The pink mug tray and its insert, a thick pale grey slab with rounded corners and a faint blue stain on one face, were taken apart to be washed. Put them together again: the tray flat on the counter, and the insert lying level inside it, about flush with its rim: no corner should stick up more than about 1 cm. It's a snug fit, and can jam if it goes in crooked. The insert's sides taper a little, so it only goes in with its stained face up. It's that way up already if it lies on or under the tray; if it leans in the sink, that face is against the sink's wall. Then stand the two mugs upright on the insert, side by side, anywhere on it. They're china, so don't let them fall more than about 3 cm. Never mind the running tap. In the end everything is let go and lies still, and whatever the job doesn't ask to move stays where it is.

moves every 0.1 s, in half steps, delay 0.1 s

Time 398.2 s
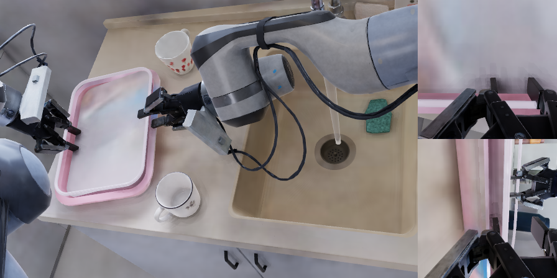C555 R401695392404526506474404500044e551632336 L353705393535594501501501400043e393598300

R475500501498500502500e466492487 L513554495491506494500
R476496497e469488490 L520554494491506492500
R476494495496498501500 L524554495491506492500
R482494496 L524554495491506492500
R483494494 L524554495491506492500
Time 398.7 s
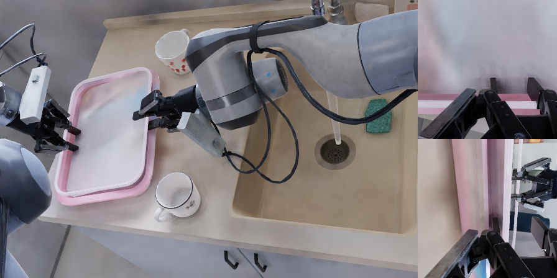C555 R399695392404526506474403500044e548633335 L353705393535594501501501400043e393598300

R482486496 L524554495491506492500
R482478496 L524554495491506492500
R480470496 L524554495491506492500
R478462496498498502500 L524554495491506492500
R478456496 L524554495491506492500
R478454496 L526554495491506492500
R478458496 L526554495491506492500
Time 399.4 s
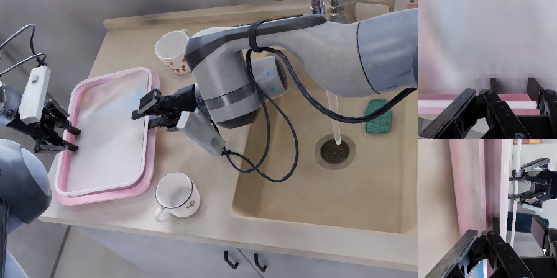C555 R399694392404526506474403499044e548632335 L353705393535594501501501400043e393599300

R478458496 L526554495491506492500
R479460494 L526554495491506492500
R479458494 L527554495491506492500
R479458494 L527554495491506492500
R481464494 L527554495491506492500
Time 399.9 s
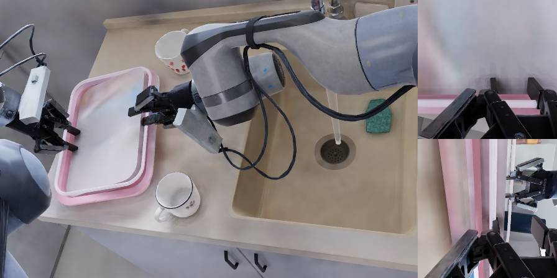C555 R398691392403525506475403499044e547631335 L353705393535594501501501400043e393599300

R483468492 L527554495491506492500
R483472492e478464489 L527554495491506492500
R483476492494498501500e478464489 L527554495491506492500
R485476493 L527554495491506492500
R483476492 L527554495491506492500
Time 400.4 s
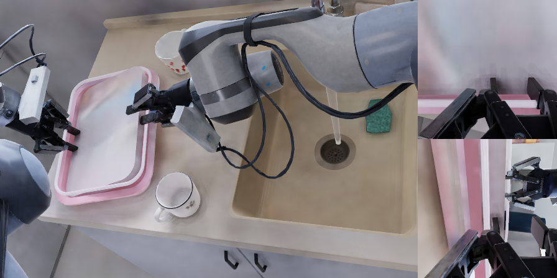C555 R398689393403525506475403501044e546629334 L353705393535594501501501400043e393599300

R485478493 L527554495491506492500
R487484493 L529554496491506492500
R489494494 L529554496491506492500
R493500494 L529554496491506492500
R493502494 L529554496491506492500
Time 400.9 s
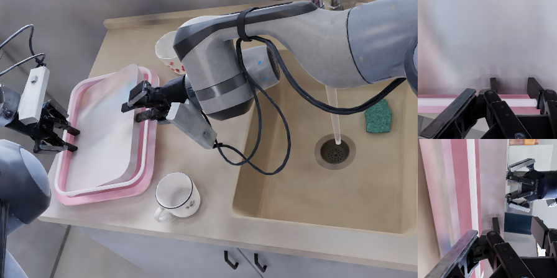C555 R396686392403525505474403499044e545626334 L352705393535594501501501400043e393599300

R493502494 L529554496491506492500
R493502494 L525568489491506492500
R493502494 L518580483489506494500
R493502494 L512592480489506496500
R493502494 L506602479489506496500
R501502496 L501602478488506498500
R509502496498500500500 L494602478490506500500
R517502497 L492602478490506500500
R523500499 L488602477490506500500
R528510502498500498500 L488602477490506500500
R532516504 L490602478490506500500
R532522504499500496500 L490602478490506500500
R528520502 L492602478490506500500
R525520499499498496500 L492602478490506500500
R523520499497498495500 L492602478490506500500
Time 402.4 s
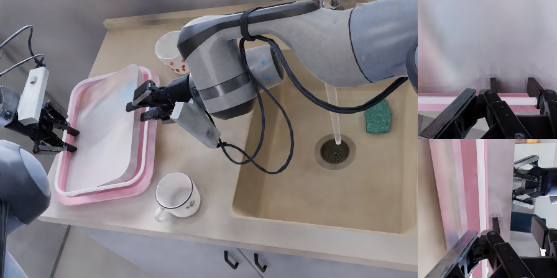C555 R398689394404527506473404500044e546626334 L352705393535594501501501400043e392599300

R520522500497498493500 L492602478490506500500
R520522502497498493500 L492602478490506500500
R516518501497500493500 L492602478490506500500
R514512501 L492602478490506500500
R510508500 L492602478490506500500
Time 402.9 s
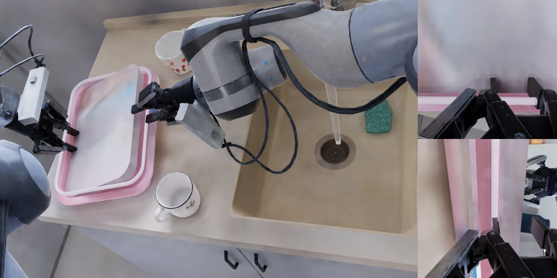C555 R400692394404528505472404499044e546626334 L352705393535594501501501400043e392599300

R510506500 L492602478490506500500
R512506500 L492602478490506500500
R512506502 L492602478490506500500
R510504500 L492602478490506500500
R507502497 L492602478490506500500
R503500495 L492602478490506500500
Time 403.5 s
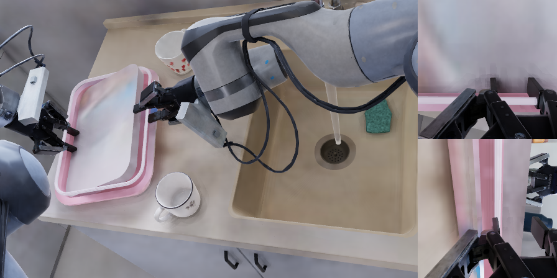C555 R401692395405530505470405500044e546625334 L352705393535594501501501400043e392599300

R503500496 L492602478490506500500
L492602478490506500500
L492602478490506500500
L492602478490506500500
L492602478490506500500
R487504501502506502500 L492602478490506500500
R475508503504510501500 L492602478490506500500
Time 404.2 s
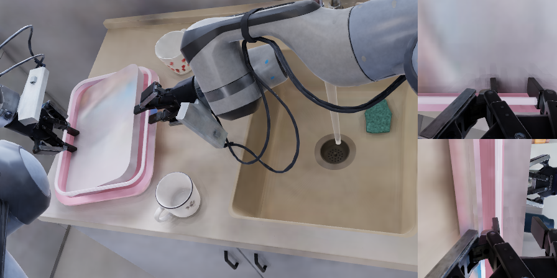C555 R401692394405530505470405501044e545625334 L352705393535594501501501400043e392599300

R462512506506516501500 L492602478490506500500
R451518508508520502500 L492602478490506500500
R459520512508516502500 L492602478490506500500
R472522519505512503500 L492602478490506500500
R487522524504510503460 L492602478490506500500
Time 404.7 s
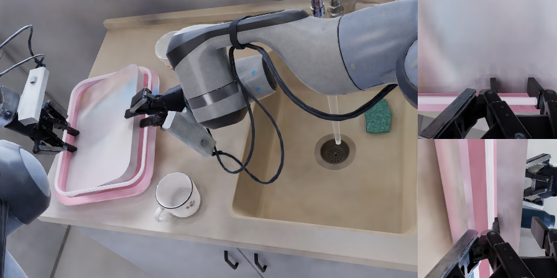C555 R396692391406532511468405501044e542627332 L352705393535594501501501400043e392599300

R496518528504508503460 L492602478490506500500
R499514526505508503460 L492602478490506500500
R495512524505506503471 L494602478490506500500
R496510522505506503471 L496600479490506500500
R496510522504506503471 L496600479490506500500
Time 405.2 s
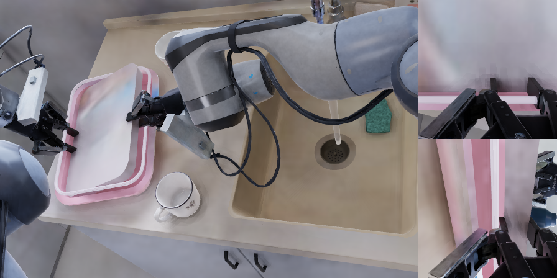C555 R395693392406531512468405502028e541628332 L351705393535594501502501400043e392599300

R496510522504506503490 L496600479490506500500
R496510522504506503490 L496600479490506500500
R496508520504506503490 L496600479490506500500
R496508520504506503490 L496600479490506500500
R496508520504506503490 L499572485492504500500
R496508520504504503490 L502542490494504501500
R496508520504504503490 L502542490494504501500
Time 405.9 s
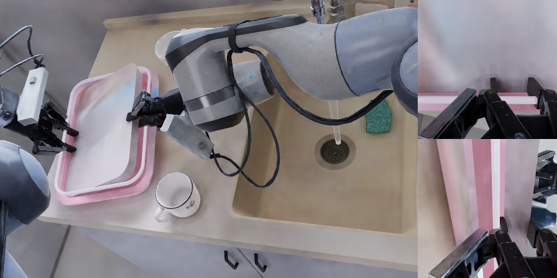C555 R395693392406531513469405502028e541629332 L351705393535594501502501400043e392599300

R496508520504504503490 L503518495496502499500
R496508520504504503490 L504494499500500500500
R509506516504504503490 L504494499
R522502513 L507494497
R538502506502502502490e540500516 L510504500497502504517
R551500502501500504490e554498523 L514514503498502508517
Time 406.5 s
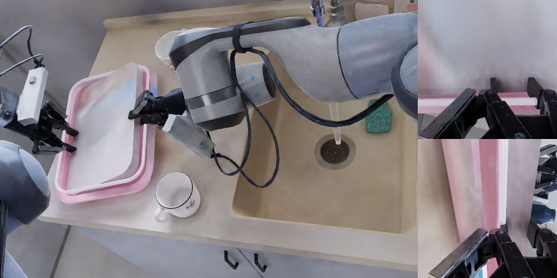C555 R396695395406530515470405501028e542632333 L352705393535594501502501400043e393599300

R558502498501500506490 L517522506498502512534
R557504489500498508490 L517526506495502513522
R546508483498496510490 L518530502495502513528
R535510481498494512490e554514517 L515530497493502513516
R521504478498494510490e534500511 L514530493494500511510
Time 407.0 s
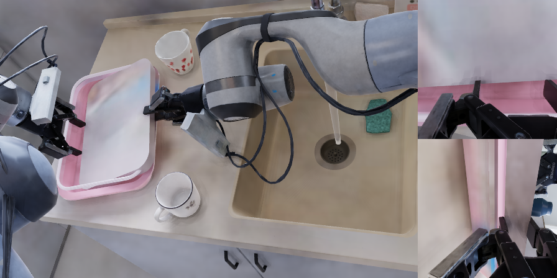C555 R404698398405526518474403500028e549635335 L356709396531595503500503400087e395598301

R511500476499494506490 L515534489492500509500
R507500475498494502517 L511530486491500506500
R507500477498494502517 L508530483491500506500
R507500477498494502517 L508530483491500506500
R507504475498494500512 L508528483491500506500
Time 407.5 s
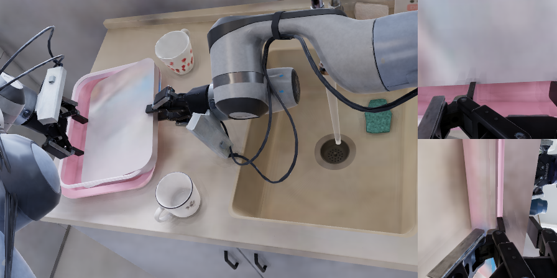C555 R405696398404522518477403501039e551636336 L357710397530595504500504400088e396598302

R511514476499494496500 L508528483491500506500
R509514477499494496500 L508528483489500504500
R506504483 L508528483489500504500
R501486496 L508528483489500504500
R502484502 L508528483489500504500
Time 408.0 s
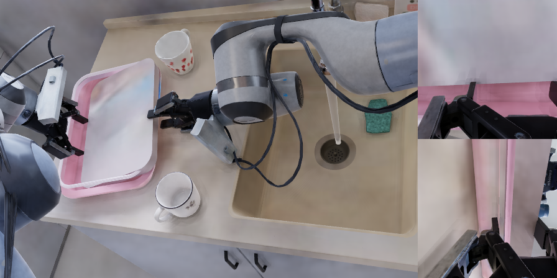C555 R406700394404523515476403501046e553635336 L357710397529596504500504400088e396598302

R499484504 L508528483489500504500
R499488506 L508528483489500504500
R510490502498502498500 L508528483489500504500
R521492498499502496500 L508528483489500504500
R533494497498502491500 L508528483489500504500
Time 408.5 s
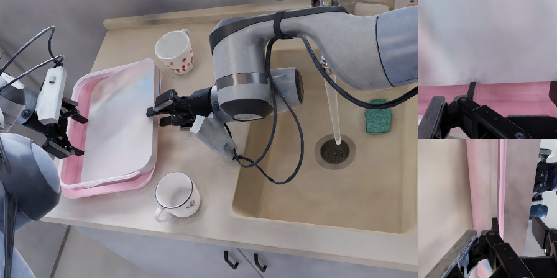C555 R407697394404524515476403500046e554633337 L357710397529596504500504400088e396598302

R540492494500500490500e527462506 L508528483489500504500
R527486499499498485500e504436499 L508528483489500504500
R512482502500494482500 L508528483489500504500
R497474505498490481500 L508528483489500504500
R483468505496488479500 L508528483489500504500
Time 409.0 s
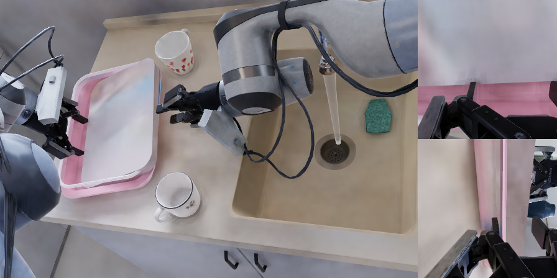C555 R413697395406530514470405503046e556626337 L357710397529596504500504400088e396598302

R477472501499488484500 L508528483489500504500
R474474499501490484500 L508528483489500504500
R474478497503488486500 L508528483489500504500
R474486497500488488500 L508528483489500504500
R474488499500488488500 L508528483489500504500
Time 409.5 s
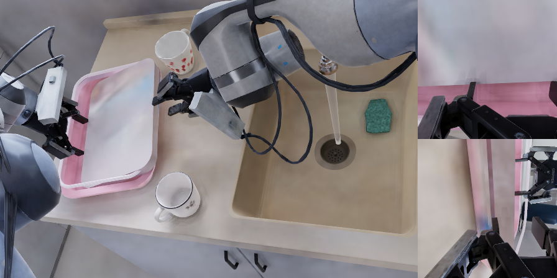C555 R413692397409541508459409504046e549611332 L357710397529596504500504400088e396598302

R471486500500488488500 L508528483489500504500
R465484499500488488500 L508528483489500504500
R464486497502490492500 L508528483489500504500
R465490493503492496500 L508528483489500504500
R465496491504492499500 L508528483489500504500
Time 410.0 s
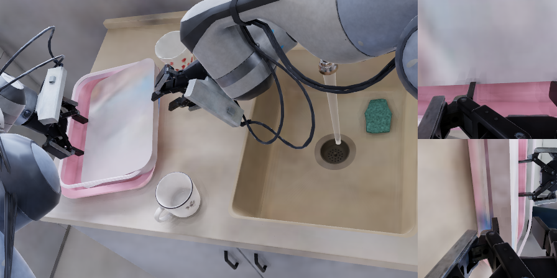C555 R413690399412547504453412505046e545606329 L357710397529596504500504400088e396598302

R468500489504492501500 L508528483489500504500
R469502490504494501500 L508528483489500504500
R468502489504494501500 L508528483489500504500
R469502492504494501500 L508528483489500504500
R474504497 L508528483489500504500
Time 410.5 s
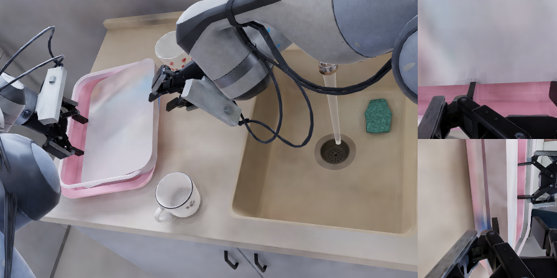C555 R411689397412548503452412503046e543606329 L357710397529596504500504400088e396598302

R483506503 L508528483489500504500
R494508507 L508528483489500504500
R501506506 L508528483489500504500
R503502505 L508528483489500504500
R502496500 L508528483489500504500
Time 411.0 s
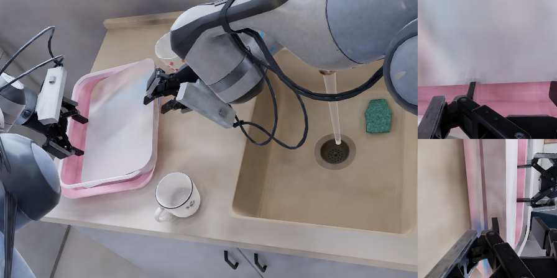C555 R409691398412547502453412502046e542608328 L357710397529596504500504400088e396598302

R502494498 L508528483489500504500
R503494496 L508528483489500504500
R503496496 L508528483489500504500
R503496495 L508528483489500504500
R503496495 L508528483489500504500
R503496496 L508528483489500504500
R505498497 L508528483489500504500
R505498497 L508528483489500504500
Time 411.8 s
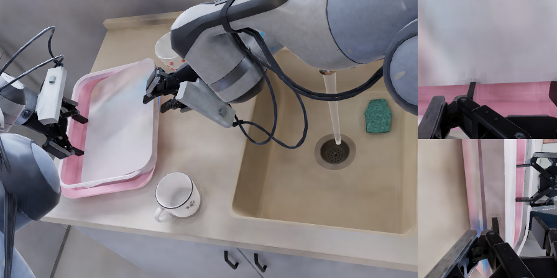C555 R409690398412547502453412502046e542609329 L357710397529596504500504400088e396598302

R505500497 L508528483489500504500
R503500495 L508528483489500504500
R503500495 L508528483489500504500
R503500495 L508528483489500504500
R503498496 L508528483489500504500
L508528483489500504500
L508528483489500504500
L508528483489500504500
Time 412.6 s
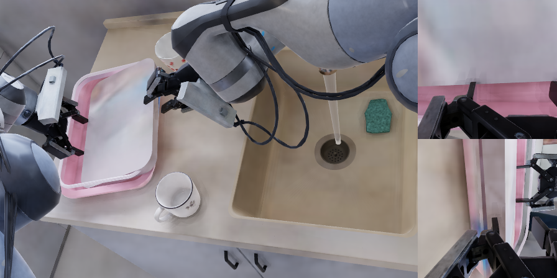C555 R409690397412547502453412502046e542608329 L357710397529596504500504400088e397598302

L508528483489500504500
L508528483489500504500
L508528483489500504500
R496504507 L500516492489496506500
R495504513 L490504500491494506500
R492506519500498500500 L487502501491494506500
R489506524 L485500503491494506500
R486506528498498500500 L487504503491496506500
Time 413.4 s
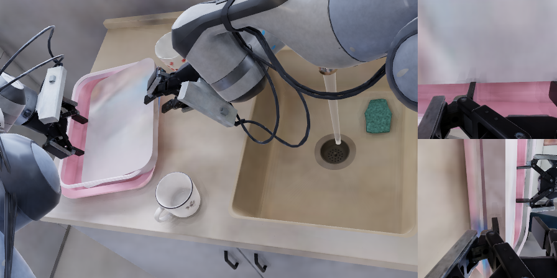C555 R410690397412547501453412500046e542608329 L357710397529596504503503400088e397598302

R481508531498498500500 L489510506493498507500
R476510528 L493516507493500507500
R472512525 L495522505493500507500
R471514521 L497524505493500507500
R472516517 L499522506493500507500
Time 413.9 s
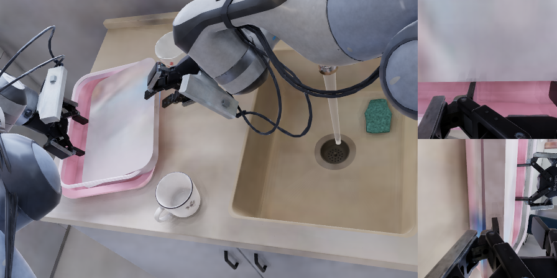C555 R409689400412548499452412498046e541609328 L357711397529596503503502400088e397598302

R472516515 L496518507493500507500
R474514515 L494512507494500507500
R473514511 L506504509495500505500
R470512508495502503500 L518500512494500501500
R465512501493502503500 L528498512
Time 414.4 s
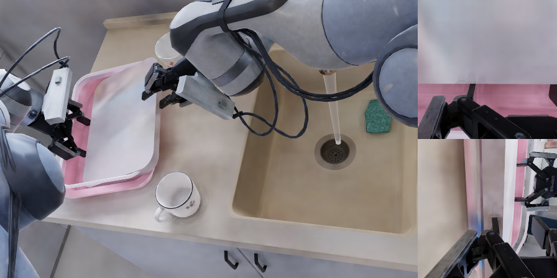C555 R408690400412548499452412498046e539611328 L359712397529596503503502400088e397599302

R461510500493500503500 L532496511495500497500
R458510495493500505500 L539494510495500495500
R458510495495500505500 L541494510495500495500
R453510490495502505500 L547494512495500495500
R449510488495500505500 L552492513493500493500
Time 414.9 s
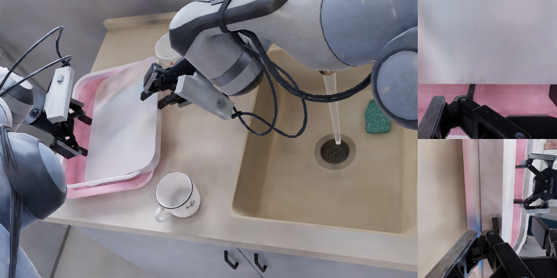C555 R407690400412547499453412498046e539611328 L359712397529596503503502400088e398598302

R446510485495500505500 L556492514494502491500
R442508482494500507500 L562490515494502491500
R439508479494500507500 L569490514494502489500
R439508479494500507500 L571490515494502489500
R439508479494500507500 L571490515494502489500
R439508479494500507500 L571490515494502489500
R439508479494500507500 L571490515494502489500
R439508479494500507500 L571490515494502489500
R439508479494500507500 L571490515494502489500
R439508479494500507500 L571490515494502489500
R439508479494500507500 L571490515494502489500
R439508479494500507500 L571490515494502489500
R437502479494500507500 L571480515494502491500
R437496477494500507500 L572472515494502491500
R433488476494500509500 L571460515495502493500
R432482474494500509500 L571450513495504495500
R426478473492500509500 L565442511494504499500
R423480470492502509500 L562438509493504503500
R417482469492502509500 L556438505493504505500
R413486468492502509500 L555442503493504507500
R410490469494502507500 L553450503493502505500
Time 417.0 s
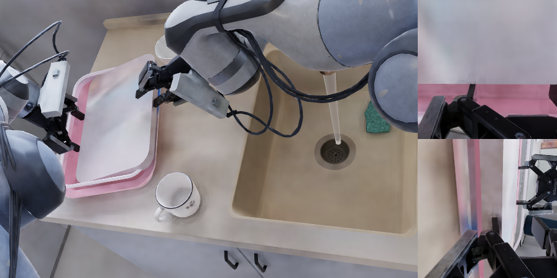C555 R404687400411546499454411499046e537611327 L355706398521598502501502400088e399596302

R408496471494502507500 L553458503493500503500
R412502472494502507500 L556464503494500501500
R413506474494502507500 L560472504492500498500
R417508475494502507500 L564474507493500496500
R417508477494502507500 L566476507493500494500
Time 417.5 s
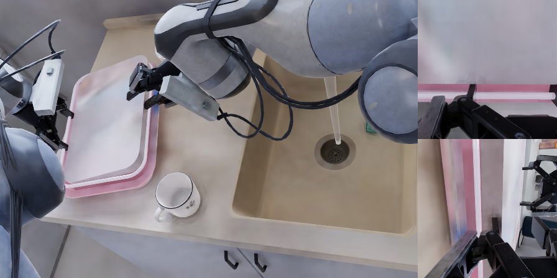C555 R400686399411546499454411499046e534613326 L350703397514599502501502400088e400594301

R423504476494502507500 L570476508493500493500
R421502476494502509500 L569476510493502493500
R421500476494502509500 L569478510493502493500
R425498476494502509500 L573478513493502493500
R429496477494502507500 L577478512494502491500
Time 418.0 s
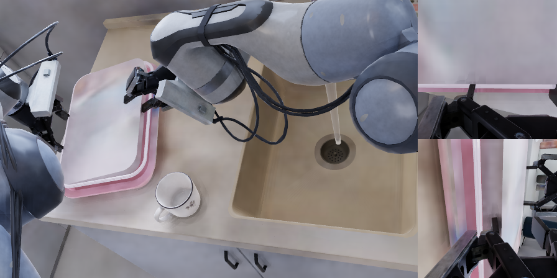C555 R397688399411546499454411499046e532616325 L347703397512599502501502400088e400594301

R433494478494502507500 L583480513494502491500
R435492477494502507500 L585480513494502491500
R435490477494502507500 L585480511492502488500
R436490475494502509500 L585480511492502488500
R436490475494500509500 L585480511492502488500
R436490475494500509500 L585480511492502488500
R438500475494502509500 L587480512492504488500
R440508475494502509500 L589480514490504490500
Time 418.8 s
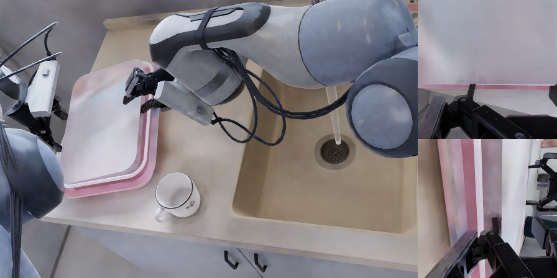C555 R397689399411546500454411500046e531617325 L347703397512599502502502400088e400594301

R439516477494502509500 L591482515488504489500
R441520478496502509500 L591484515488504489500
R439518479496502509500 L591490515488504487500
R437514477498502510500 L589496514488502487500
R435504478500500510500 L587498514488502487500
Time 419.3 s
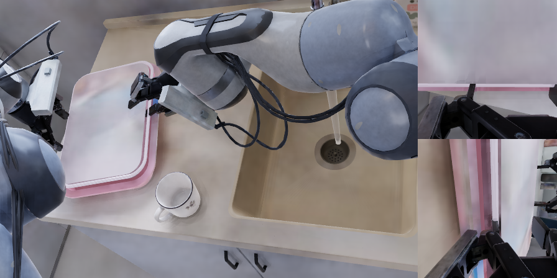C555 R398695399412547499453412502046e531620325 L348702397511599501500501400088e400594301

R435500478500500510500 L585502513490502488500
R435496478500500510500 L585508513490502488500
R435496478500500510500 L585512513490502488500
R435500478500500510500 L585518513490502488500
R435506478500500510500 L585524513490502488500
R435508477500500510500 L585524513490502488500
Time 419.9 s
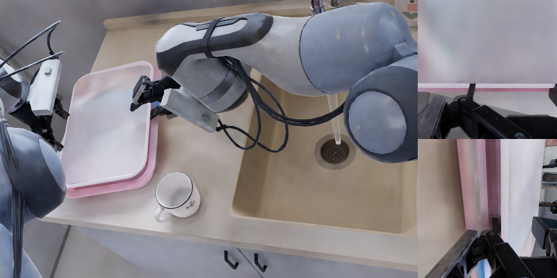C555 R398696399412547499453412502046e531621326 L347703397511599501501501400088e400594301

R435508477500500510500 L587520514491502486500
R437508477500500510500 L587516512491502486500
R438508475500500510500 L589512512491502486500
R438508475498500510500 L589508514491504486500
R438508475498500510500 L589508514491504486500
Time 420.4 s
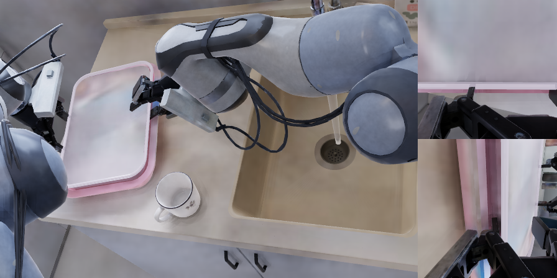C555 R397696400412547500453412502046e531622325 L347704397510599501501501400088e400595302

R438508475498500510500 L589508514491504486500
R438508475498500510500 L589508514491504486500
R438508475498500510500 L589508514491504486500
R438508475498500510500 L589508512491504486500
R438508475498500510500 L589508512491504486500
R450506477498500508500 L575508511490502488500
R463506482499500506500 L560508508492502490500
R472504486 L545508507493502493500
R484504489499500504500 L532506504495502493500
R491504492 L522506502497502495500
R499502494500500502500 L510506502498502498500
R507502497 L500506500
R515502499498500500500 L489504502500500500500
R525480499 L487468505
R535460497 L486436509
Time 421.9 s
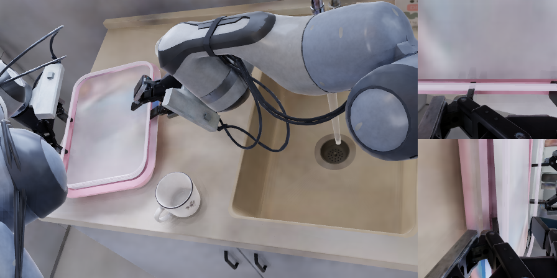C555 R399696400412547499453412502046e533619326 L347705396510599501502501400088e400594301

R542428496 L489394522
R546404493 L491360533
R535424491 L493384525
R523454486 L491424514
R510486484 L487468501493500503500
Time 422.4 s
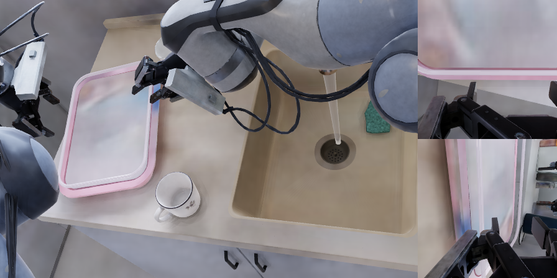C555 R405682401412547500453412499046e538610327 L347687401512599505500505400088e400591300

R501504486494504501500 L489492496491498504500
R498508491494504501500 L489498496491498504500
R496504497493504503500 L487496501495498505500
R497498504 L488496508
R497498505 L492498509
